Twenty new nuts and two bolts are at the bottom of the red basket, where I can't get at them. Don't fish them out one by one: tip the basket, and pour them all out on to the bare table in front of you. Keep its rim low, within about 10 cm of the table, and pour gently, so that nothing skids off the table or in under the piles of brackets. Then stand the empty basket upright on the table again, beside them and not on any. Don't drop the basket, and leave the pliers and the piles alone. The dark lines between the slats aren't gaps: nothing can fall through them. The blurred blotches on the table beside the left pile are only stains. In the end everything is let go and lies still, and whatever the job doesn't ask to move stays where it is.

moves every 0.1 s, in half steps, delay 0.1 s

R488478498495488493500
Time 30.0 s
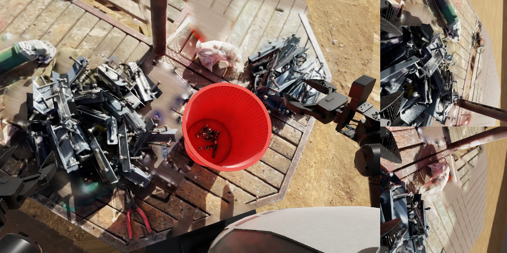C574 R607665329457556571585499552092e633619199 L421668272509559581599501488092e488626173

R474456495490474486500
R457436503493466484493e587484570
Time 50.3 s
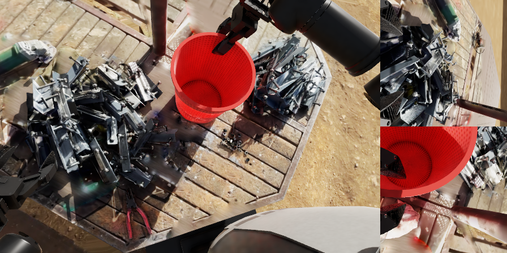C574 R542664357463593499513506599044e615589295 L421668272509559581599501488092e488626173

R499496504
hold
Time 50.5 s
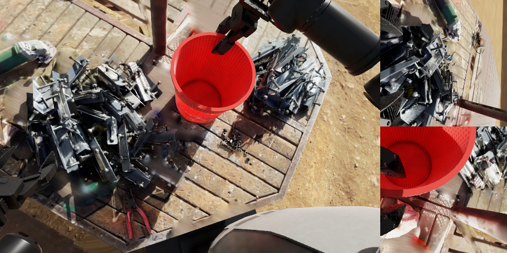C574 R542663358463593499513506599045e615589295 L421668272509559581599501488092e488626173

hold
R518458501500500500515
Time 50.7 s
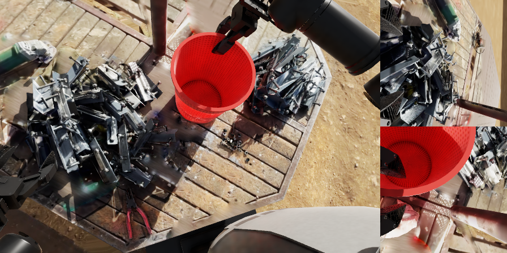C574 R542663358463593499513506599045e616588295 L421668272509559581599501488092e488626173

R534416502500500500515
R539392509502500502526
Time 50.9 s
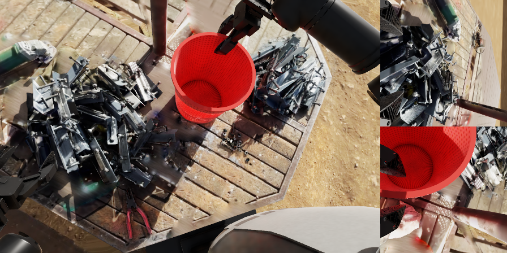C574 R546656357463593499513507599056e619586296 L421668272509559581599501488092e488626173

R536392504502500502519
R532412506502500500528
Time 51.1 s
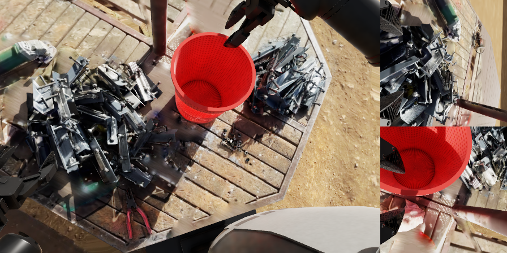C574 R550645357463593498514507599070e624581297 L421668272509559581599501488092e488626173

R523428506502498500520
R512464500502500500513
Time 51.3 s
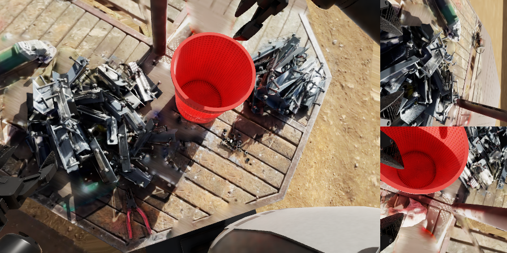C574 R553638358463593499513507599086e626578297 L421668272509559581599501488092e488626173

R504488501502500500505
hold
